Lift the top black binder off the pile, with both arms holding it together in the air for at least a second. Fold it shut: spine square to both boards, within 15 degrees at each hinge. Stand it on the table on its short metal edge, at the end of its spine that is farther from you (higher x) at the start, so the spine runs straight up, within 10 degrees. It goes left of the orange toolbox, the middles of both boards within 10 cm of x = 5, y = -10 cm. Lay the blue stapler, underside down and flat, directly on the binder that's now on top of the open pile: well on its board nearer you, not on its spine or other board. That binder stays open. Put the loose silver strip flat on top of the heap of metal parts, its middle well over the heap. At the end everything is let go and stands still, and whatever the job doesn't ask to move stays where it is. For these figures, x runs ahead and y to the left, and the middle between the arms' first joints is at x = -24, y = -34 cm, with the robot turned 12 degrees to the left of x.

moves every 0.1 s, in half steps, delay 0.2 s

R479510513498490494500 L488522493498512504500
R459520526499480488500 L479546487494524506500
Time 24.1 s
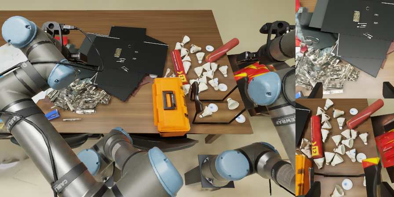C561 R603642371500588548600502496087 L422643375503588547600499496087

R419540552497464478488 L457588474487546511493
R399550565497456472488 L448610467485558515493
R382558574496448468481 L438628463483566517489
R384558574496448468492 L438626463483566517495
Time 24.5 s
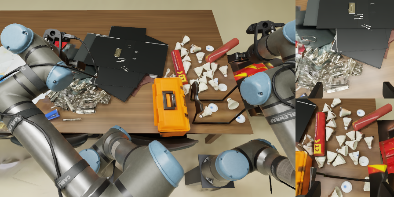C561 R592648379501588547598491515075 L415656371508591540596504472080

R384558574494448468485 L438626463483566517491
R382558574496448466492 L438626461483566517495
R382554574496446466485 L438626461483566517491
R382556574496446468492 L436626463483566517500
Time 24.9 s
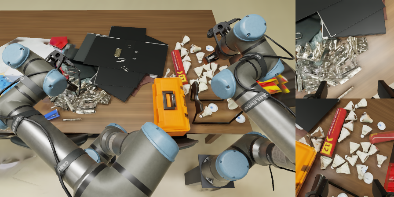C561 R573657390504589545587475542064 L406676365511595528579509439073

R384554574496448468485 L436626463483566519492
R382556574496448468492 L438626463483566519500
R382556576496448468485 L438628461483566517491
R382556576496448468492 L436628461483566517495
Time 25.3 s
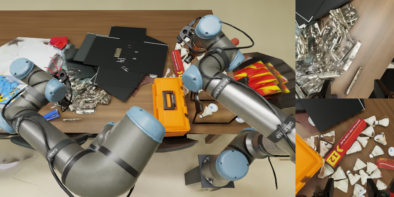C561 R552667404508589544561461568048 L395699358509599513546508412065

R382556574496448468485 L448604469485554513493
R382556574496446468492 L459580476489542511500
R403546561495456474489 L481540489494520506500
R425534548497466480500 L492518494498508502500
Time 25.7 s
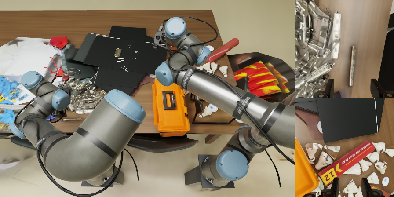C561 R531677417511589545527454584033 L384719352501600502510502400056

R461516524499484490500
R483508511500494494500
hold
hold
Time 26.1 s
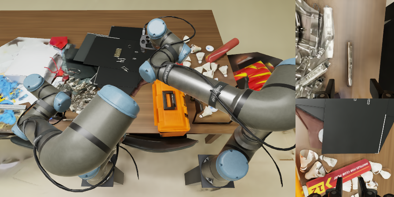C561 R519683425513588546505453588026 L383723351500600500504500400055

hold
hold
L500518500
L502536500
L504568498
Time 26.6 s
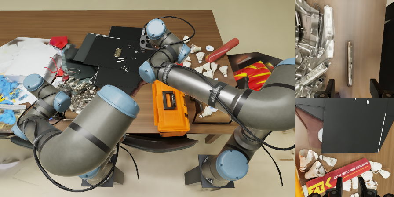C561 R519683425514588546505453588026 L382723351500600500504500400055

L506582498
L506584498
L504570500
L504554500
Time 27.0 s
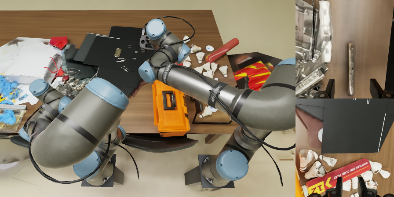C561 R519683425514588546505453588026 L383734351500600500503500400055

L504546498
L504530498
L502522498
L502508498500498500460
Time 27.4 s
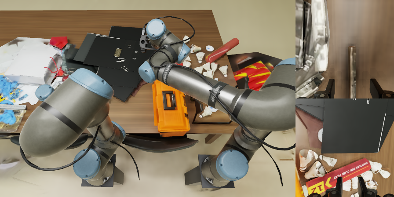C561 R519683425514588546505453588026 L383744351500600500503500400055

L502506498500498500460
L502502498500500500460
L502502500500500500460
L502502498500500498475
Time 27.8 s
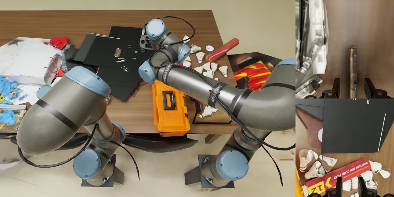C561 R519683425514588546505453588026 L383745351500600500504500400025

L502502498500500498485
L502502498500500498487
L502502498500500500487
L502502498500500500487
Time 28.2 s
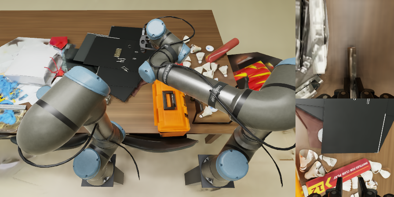C561 R519683425514588546505453588026 L383745351500600501504501400012

hold
hold
hold
hold
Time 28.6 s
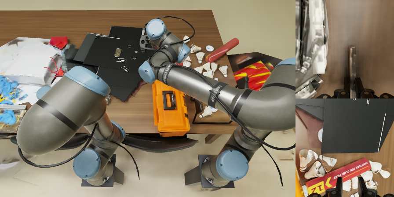C561 R519683425514588546505453588026 L383745351500600501504501400012

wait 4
R488518501504502500500 L502482498
R476536503508504500500 L502462498
R454572506516508499500 L500426504
R444592507520512497500 L497406510
R436606507524514495500 L498410536
R438604507524514497500 L499428558500502500490
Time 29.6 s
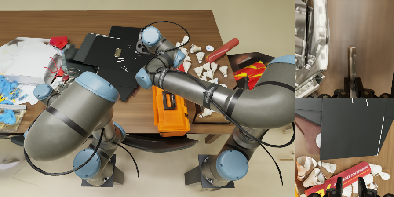C561 R512693426516584552509446584026 L383735351500600501504501400012

R446600505520510497500 L499460600500504500490
R456594508516508499500 L500476622500506500490
R476584507510506499500 L501494644500506500490
R486580507506504498500 L500494646500506500490
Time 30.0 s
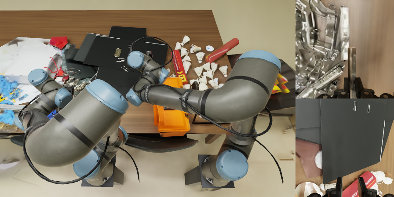C561 R502711427522576562513435575026 L383726366500600501502501400012

R498574508 L499506632498506500490
R499572510 L500516612
R504558508 L501538564
R506546506 L500552532
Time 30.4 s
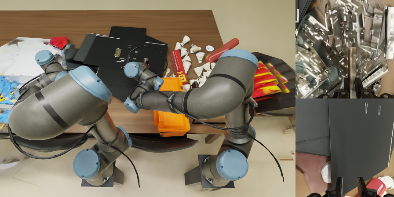C561 R500723428523574563514433573026 L383725388501600500499500400012

R504524502 L500550504
R504512502 L500540502
R504502500 L502522500
L502518500
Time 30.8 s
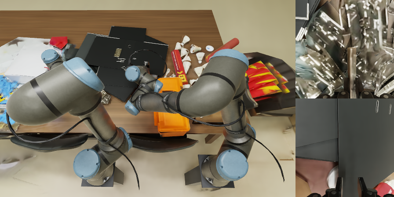C561 R500730429523574563514433573026 L383733394500600500498500400012

L502508500
L500506500
hold
hold
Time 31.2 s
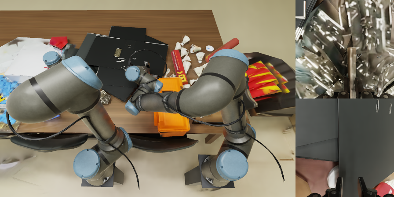C561 R500730429524574563514433573026 L383736394500600500498500400012

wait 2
R500508502 L500500500500502500515
R500516504 L500500500500502500515
R502530506 L500500500500502500516
R502540506 L500500500500500500508
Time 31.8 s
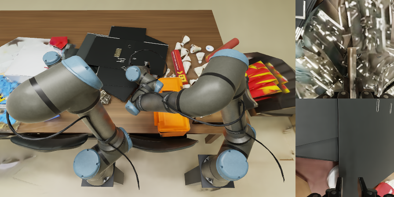C561 R500731430523574563514433573026 L383736394500600500498500400019

R502542508 L500488500
R501540510 L500476500
R503528516 L500448500
R503518520 L500430502
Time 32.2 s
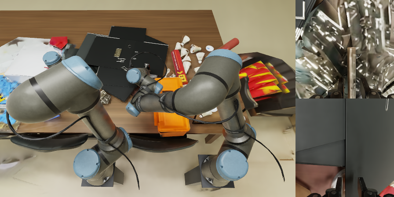C561 R501738431524574563514433573026 L383735394501600500498500400027

R503506518 L498426502
R501504514 L498436502
R500502506 L500442502
R500502504 L500442502
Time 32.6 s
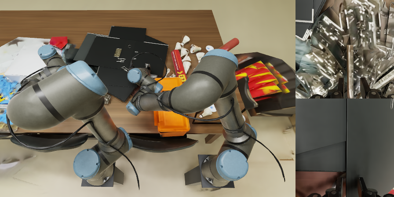C561 R501740434524574563514433573026 L383723394501600500498500400027

R500502500500500500474 L500462500
R500502500500500500474 L498482500
R500502500500500500475
R500502500500500500483
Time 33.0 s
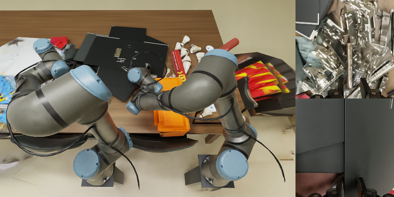C561 R501740434523574563514433573017 L383716394501600500498500400027

R500502500500500500483
R500502500500500500483
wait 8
R500492500 L517486519508500500500
R500486500 L532472538514502499500
R500468500 L562448573524506497500
R498450502 L577438590530508496500
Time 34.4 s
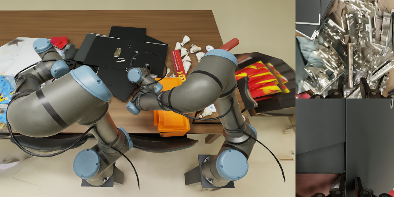C561 R501740434524574563514433573017 L384715396500600502497502400027

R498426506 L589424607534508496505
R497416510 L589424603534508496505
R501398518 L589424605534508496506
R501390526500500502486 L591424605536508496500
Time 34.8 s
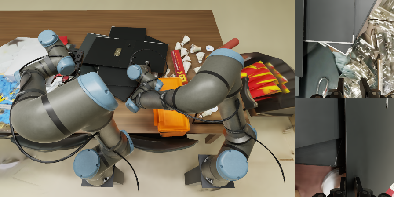C561 R502730435524574563514433573014 L400702414504597523493523403032

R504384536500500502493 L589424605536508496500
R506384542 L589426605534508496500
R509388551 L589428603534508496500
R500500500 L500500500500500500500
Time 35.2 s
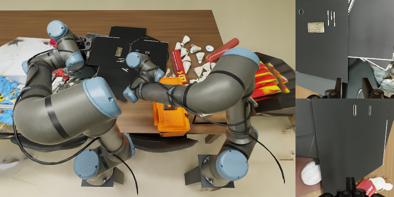C561 R503712440524574563514434574000 L416688433508590544489545411034

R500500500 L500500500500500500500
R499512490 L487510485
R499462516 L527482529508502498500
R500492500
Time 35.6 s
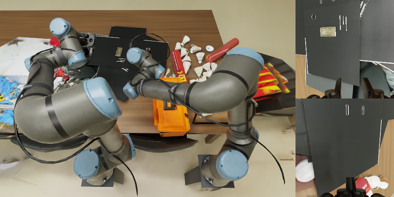C561 R503708442524574563514434573000 L420684438509587549488549414034

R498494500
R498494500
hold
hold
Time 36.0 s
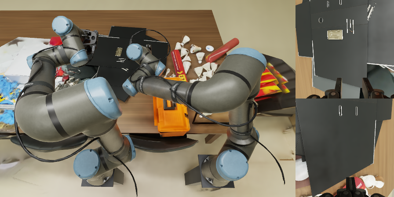C561 R503707442523574563514434573000 L420684438509587548488549414034

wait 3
R508490498500498500514 L490518505508500500500
R514480495502496500500 L479536511514500499500
R529464489506494502509 L461572520524498497500
R537456486508492504500 L449590525530498496500
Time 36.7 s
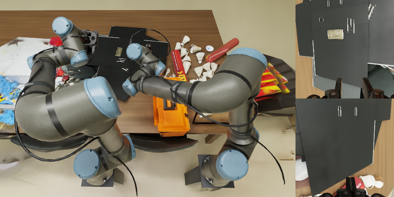C561 R503706442523574563514433573007 L419686438509586550488551415034

R543448484508490504504 L442606529534498496490
R541448486508490504507 L442602529534500496490
R541450486508490504513 L455598526528500497487
R543450484508490504506 L461592522522498497500
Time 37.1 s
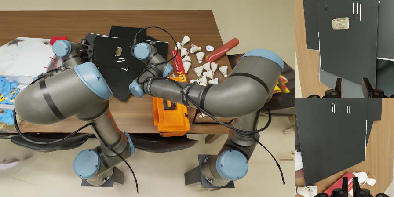C561 R510696439517571568512430570017 L409703444510573568491569428024

R543450484508490504513 L479584517514498499500
R541448484508490504507 L487578513508498498500
R541450484508490506513 L499574510
R541448484508490506507 L502572508
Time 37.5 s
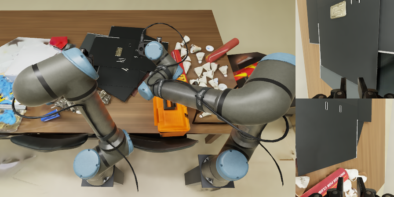C561 R516688437511568572510427568026 L403717447510565575492576436020

R535460488508492504510 L502556506
R528468491506494502500 L500542506
R516486495 L500520504
R508494498 L500510502
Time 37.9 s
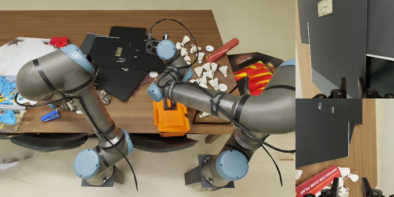C561 R523678434504564576508424564040 L403730449510564576492576436020

R502504500
R502504500
R502504500
R502504500
R502504500
R502504500
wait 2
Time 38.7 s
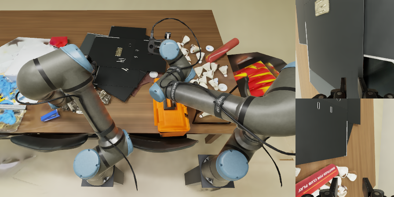C561 R524677434503564577508423564040 L403731449510564576492577436020

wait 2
L502508502
L502516504
L502530508
L501538512
L501540514
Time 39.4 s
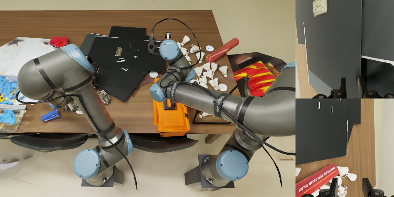C561 R524677434503564577508424564040 L404734449510564576492576436020

L503534516
L503520518
L503510522
L501502520
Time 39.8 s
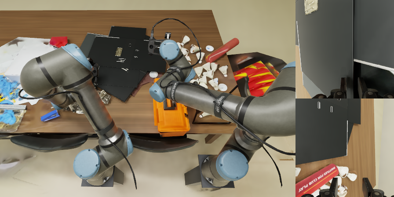C561 R524677434503564577508424564040 L404740452510564576492576436020

L501502516
L502502508
L502502504
L500500502500500500479
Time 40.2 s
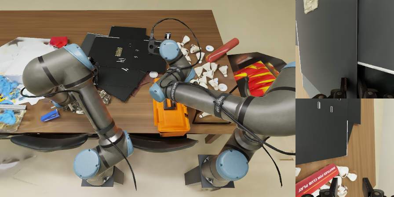C561 R524677434503564577508424564040 L404741455510564576492577436020

L500498502500500500479
L500498502500500500480
L500500502500500500482
L500500502500500500482
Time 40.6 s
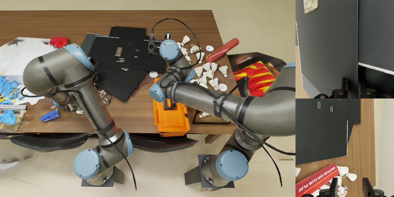C561 R524677434503564577508424564040 L404741455510564576492577436017

L500500500500500500482
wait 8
R500502502 L500494500
R500504504 L500488500
R499508510 L500472500
R499508512 L500460502
R499510516 L500442504
R499510514 L500434506502500502484
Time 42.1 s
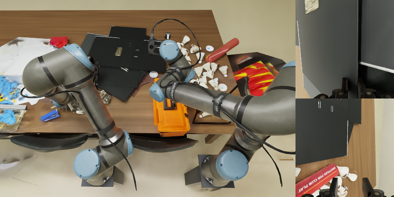C561 R524679435503564576508424564040 L405738455510565576492576436017

R501510516 L501418512502500502485
R501508514 L501410518502500500486
R501508516 L503402528500500500486
R499510514 L502402532500500500488
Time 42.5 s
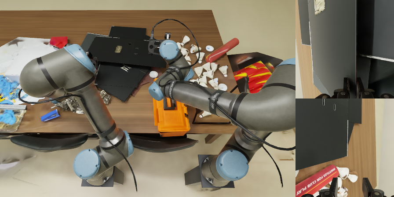C561 R525681438503564576508424564040 L405725456510565576492576436011

R499510514 L504404538502500502490
R499510514 L504408540502500500491
R499508516 L506418542502500500492
R499510516 L506426542502500500493
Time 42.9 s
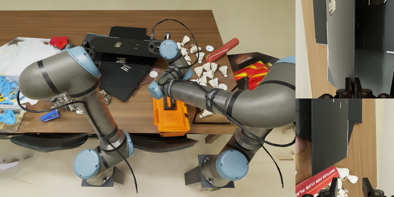C561 R525683440503564576508424564040 L405711461510565575492576436007

R499510516 L504442536502500500494
R499510514 L504452532502500500495
R499506512 L503466522
R499504510 L501474518
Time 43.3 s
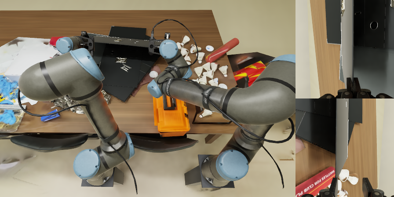C561 R525686443503564576508424564040 L406699468510565576492576436004

R500500506 L500484508
L500488506
L500492502
L500494502
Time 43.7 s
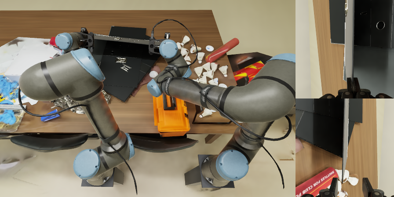C561 R525686444503564576508424564040 L406696470510565576492576436003

L500494502
L500492502
L500494502
L500494502
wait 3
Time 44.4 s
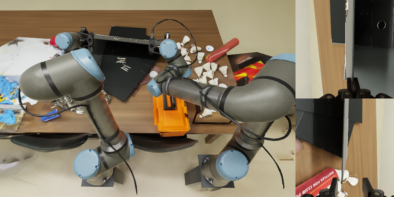C561 R525686444503564577508424564040 L406696471510564576492577436003

hold
R500508508
R501518514
R501532528
R502542534
R502542538500500500493
R502538536500500500493
R502528532500500500490
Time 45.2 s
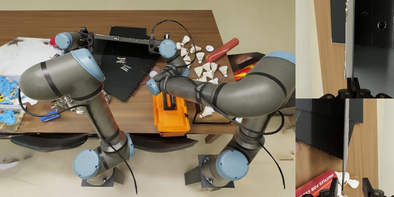C561 R525692450503564577508423564040 L406696471510564576492577436003

R502524530
R503516522500500500495
R501512518
R501508510500500498470
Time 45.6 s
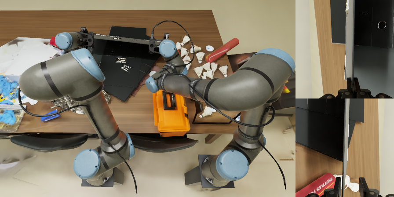C561 R525696454503564577508423564030 L406696471510564576492577436003

R502506506500500498472
R502504500500500500473
R500502500500500500490
hold
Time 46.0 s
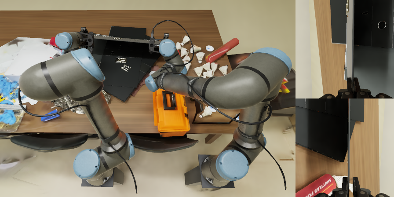C561 R525697456503564577508423564003 L406696471510564576492577436003

hold
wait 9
L500500500500500500519
L500500500500500500519
L500500500500500500519
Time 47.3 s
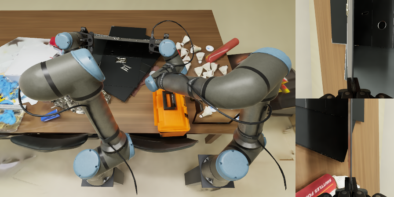C561 R525697456503564577508423564003 L407696471510564576492577436003

L500500500500500500508
hold
hold
hold
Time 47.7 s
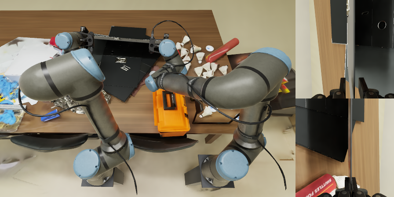C561 R525697456503564577508423564003 L407695471510564576492577436022

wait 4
L518502499
L534502498500498502500
L564504495500496504500
L580506494500494506500
L594506495500494506500
L594506495500494506500
L594506495500494504500
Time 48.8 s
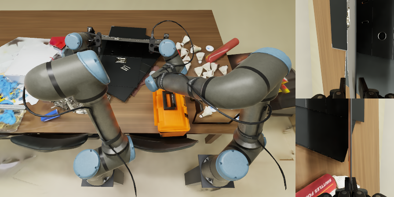C561 R525697456503564577508423564003 L418696470506564576492577436022

L592508493502494504500
L576506494502496504500
L560506495500496504500
L530506498498498502477
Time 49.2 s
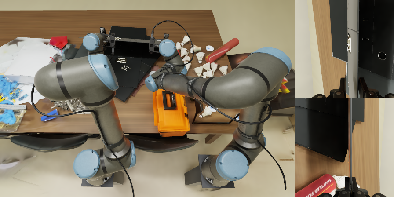C561 R525697456503564577508423564003 L436696469501564577492577437022

L514506499498498500477
L500504500500500500478
L500504500500500500493
hold
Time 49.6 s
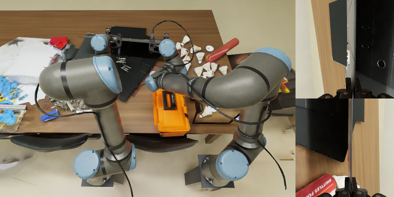C561 R525697456503564577508423564003 L440697469500564577492576436004

hold
hold
hold
hold
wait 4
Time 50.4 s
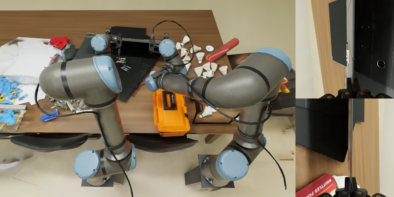C561 R525697456503564577508423564003 L440697469500564577492576436004

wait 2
R500496500 L500494500
R498490500 L498490500
R494480496 L494478496
R490468491 L488466493
R485456485 L485454485
R481454481 L481452481
R477448475498502502497 L477448475498500502496
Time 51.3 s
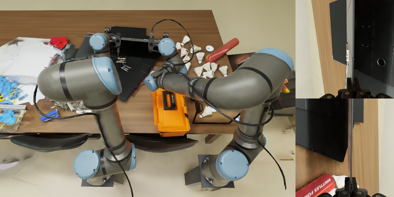C561 R524693455503564576508424564003 L439693467500565576492576436004

R473448471494500502497 L473446473496502502496
R470448464492500502497 L472444466492506508496
R468450460490500501497 L468444466491508512496
R464458454488500501497 L468446464489514517496
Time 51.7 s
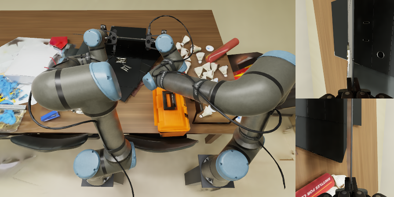C561 R519685450503567574508426566003 L434685462500567575490574434004

R462460452486500503497 L466446466489518519496
R459466448482498503497 L466446464487524525496
R459464448480498505497 L466444464487526527496
R457462444480498503497 L468442464484532531496
